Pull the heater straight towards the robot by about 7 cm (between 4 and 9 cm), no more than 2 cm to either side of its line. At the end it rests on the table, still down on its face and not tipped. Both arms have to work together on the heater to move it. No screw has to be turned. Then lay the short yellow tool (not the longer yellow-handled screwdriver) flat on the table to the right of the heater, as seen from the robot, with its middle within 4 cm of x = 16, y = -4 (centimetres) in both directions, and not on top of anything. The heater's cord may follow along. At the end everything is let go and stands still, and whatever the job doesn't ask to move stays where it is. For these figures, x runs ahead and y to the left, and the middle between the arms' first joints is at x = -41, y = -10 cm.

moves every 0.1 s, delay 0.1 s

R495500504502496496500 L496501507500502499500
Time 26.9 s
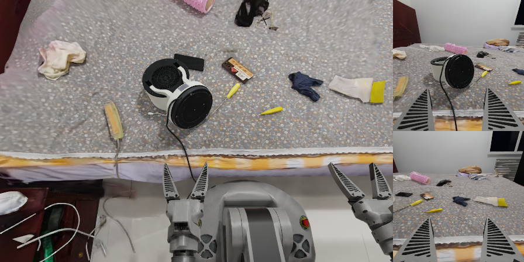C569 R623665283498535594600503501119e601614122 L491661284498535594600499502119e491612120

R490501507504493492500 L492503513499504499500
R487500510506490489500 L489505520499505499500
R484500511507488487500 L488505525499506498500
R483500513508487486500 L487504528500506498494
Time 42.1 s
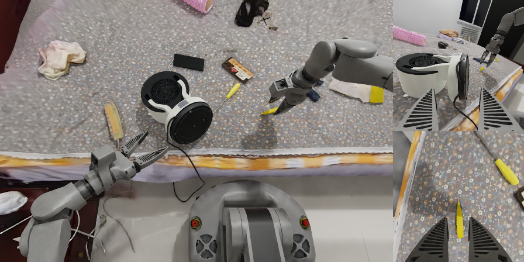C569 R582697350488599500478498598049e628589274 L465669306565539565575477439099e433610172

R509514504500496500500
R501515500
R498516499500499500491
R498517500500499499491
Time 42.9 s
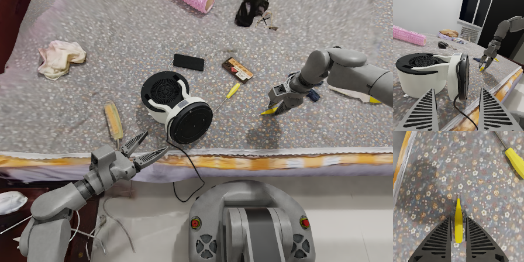C569 R584707352488599499474498597033e625597274 L465669306565539565575477439099e433610172

R499503500500499500493
hold
R499501501500500500490
R499500501501500500492
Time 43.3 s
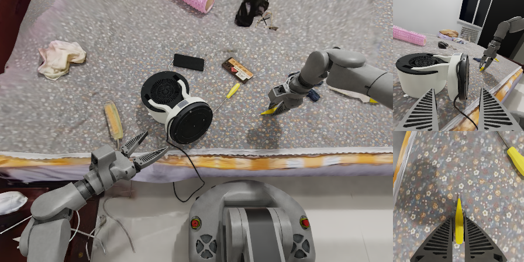C569 R584708351489599498474498597024e624598273 L465669306565539565575477439099e433610172

R499500503501500500487
R500500500500500500491
R500500500500500500493
R500500500500500500493
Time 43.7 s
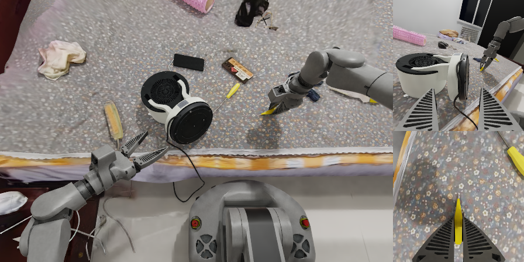C569 R584708351489599499474498596017e624598274 L465669306565539565575477439099e433610172

R500499501500500500493
hold
R500495499500500500484
R499490499501500501490
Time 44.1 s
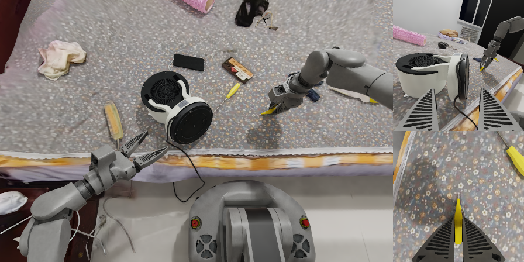C569 R584708351489599499474498596017e624598274 L465669306565539565575477439099e433610172

R501481502
R502476502
R501473502
R501473501
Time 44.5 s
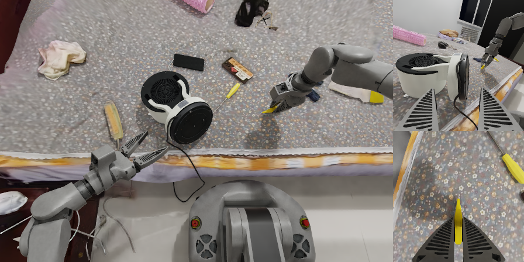C569 R584702351488599500473497596017e628592274 L465669306565539565575477439099e433610172

R501482502
R501492501
R500498500
hold
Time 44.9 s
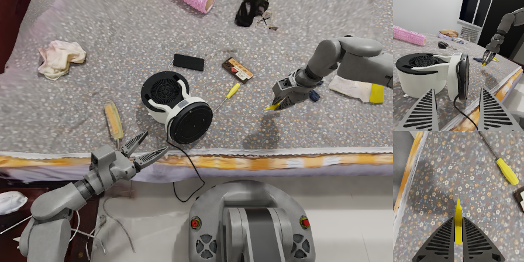C569 R584697351488599500473497596017e629588274 L465669306565539565575477439099e433610172

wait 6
R488499496
R475499492
R465499490
R462498490
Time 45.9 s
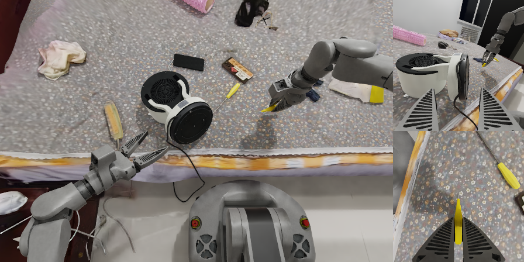C569 R579697349488599499474498597017e627588275 L465669306565539565575477439099e433610172

R465498491
R465499491
R463499490
R464499490
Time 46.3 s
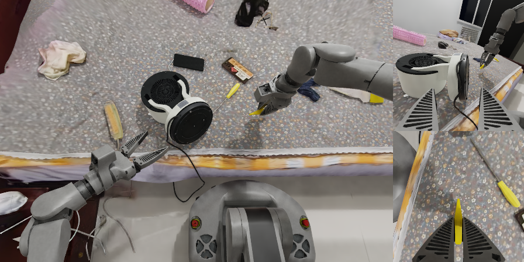C569 R566696345488599499475498597017e621587276 L465669306565539565575477439099e433610172

R465500489
R463502488
R465502489e476509499
R469510490
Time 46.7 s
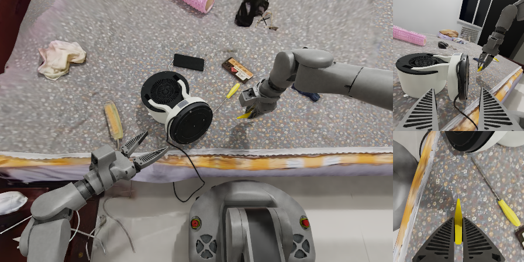C569 R552695341488599500474497597017e614588276 L465669306565539565575477439099e433610172

R474520490
R484524494
R493523498
R498519500
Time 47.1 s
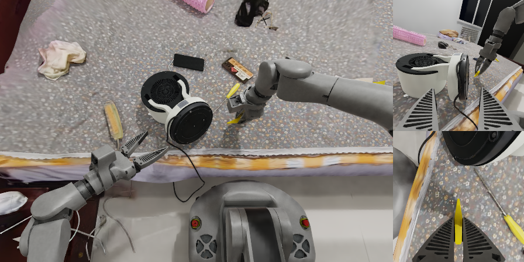C569 R544702338488599499475498597017e607593275 L465669306565539565575477439099e433610172

R499515499
R500509500
R500505500e495506498
R500503501500499499524
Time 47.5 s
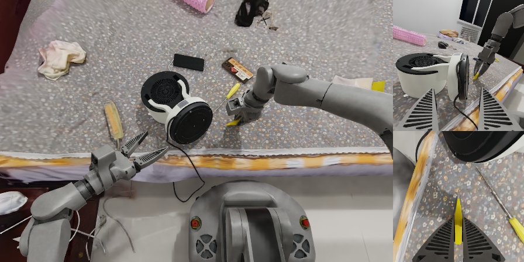C569 R544706338488599499474497597017e606597274 L465669306565539565575477439099e433610172

R499501499499499500524
R498499499500499500523
R498498499500499500506
R500489502501500500507
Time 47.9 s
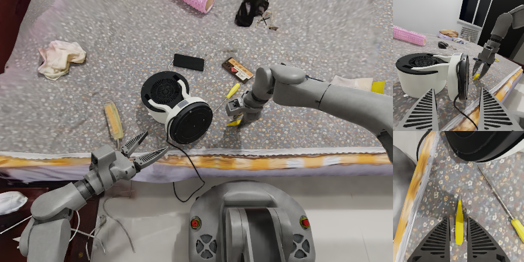C569 R544707337488599498474498596040e605597274 L465669306565539565575477439099e433610172

R500481502501500500505
R504468503500500500522
R507460503500500500520
R511456503501501500526
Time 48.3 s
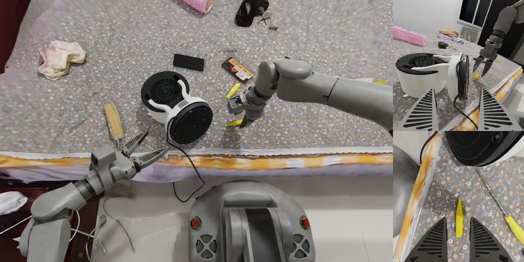C569 R545698337489599499473498596058e608591275 L465669306565539565575477439099e433610172

R513456502501501501518
R508473503500500501509
R503489504
R499498501
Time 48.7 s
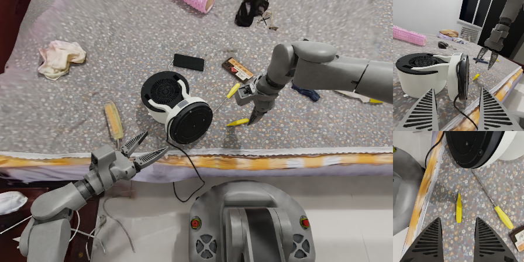C569 R549686338488599499474498597078e614582276 L465669306565539565575477439099e433610172

R498499500
hold
hold
hold
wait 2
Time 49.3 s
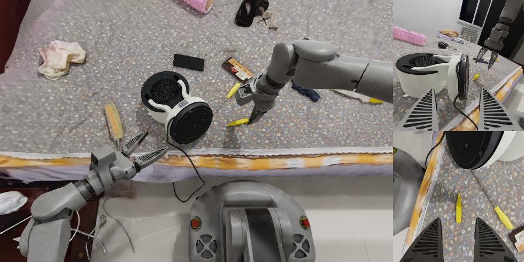C569 R549685338488599499474498596078e614582276 L465669306565539565575477439099e433610172

hold
hold
hold
hold
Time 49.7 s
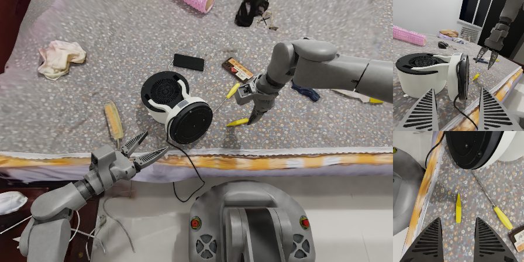C569 R549685338488599499474498596078e614582276 L465669306565539565575477439099e433610172

hold
hold
hold
hold
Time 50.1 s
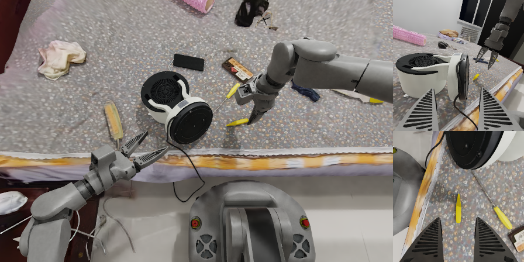C569 R549685338488599499474498596078e614582276 L465669306565539565575477439099e433610172

hold
hold
hold
hold
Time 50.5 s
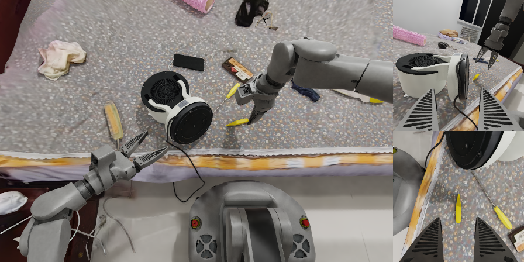C569 R549685338488599499474498596078e614582276 L465669306565539565575477439099e433610172

done
